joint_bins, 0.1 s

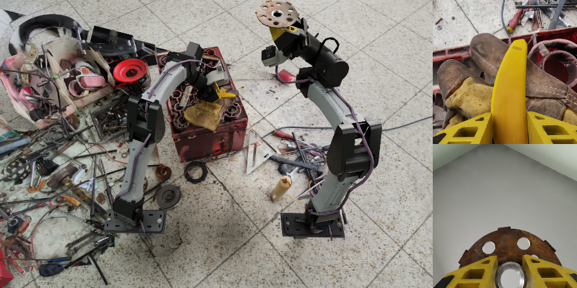R joints 11 103 88 86 -53 -115, 360 -107 437, 5 82 56, -100 7 -1, 20. L joints -20 140 133 -64 37 55, 472 29 28, 4 -65 -76, -99 -13 6, 26. Camera -186 16 836, 48 1 -88, 2 -100 0

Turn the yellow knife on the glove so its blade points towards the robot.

128 128 128 128 128 128 0 128 127 128 128 128 128 0
